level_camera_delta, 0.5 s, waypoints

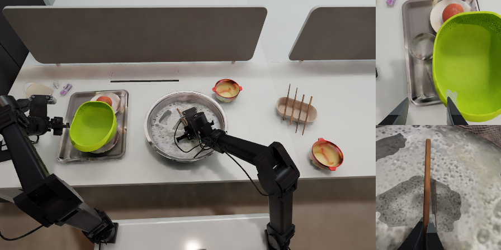R 20 847 521, -34 69 64, 88 0 47, 5. L -459 688 431, 2 82 57, 100 0 -3, 43. Camera 915, 1 84 54, 100 -2 0

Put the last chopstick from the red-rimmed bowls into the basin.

R501488500500500500521 L500500500500500500501
